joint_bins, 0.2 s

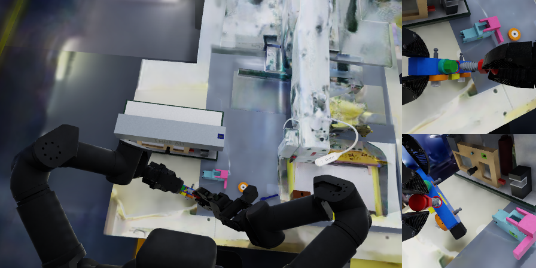R joints -96 -44 145 -136 169 -31 19, 316 -20 166, 37 67 -65, -60 -36 -71, 26. L joints -118 30 -148 -122 54 21 -9, 357 91 167, 8 -32 -95, -93 33 -18, 26. Camera 62 -41 1441, 37 2 -93, 9 -100 1

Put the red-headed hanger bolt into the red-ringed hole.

120 141 137 133 114 136 141 49 128 128 128 128 128 128 128 0
